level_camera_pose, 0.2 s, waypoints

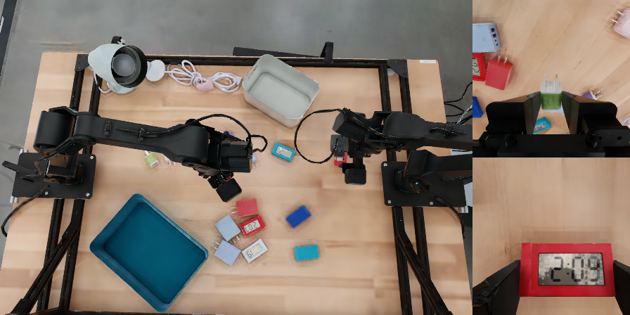R 287 957 289, -21 97 8, 7 -7 100, 60. L -52 884 227, 14 99 9, -55 0 83, 26. Camera 999, 0 96 28, 100 1 0
R572739322479597508507493600060 L487721307514599509445500583026

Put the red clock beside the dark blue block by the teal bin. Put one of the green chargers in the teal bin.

R571739303483598488463505593019 L478719288515599507459500591000
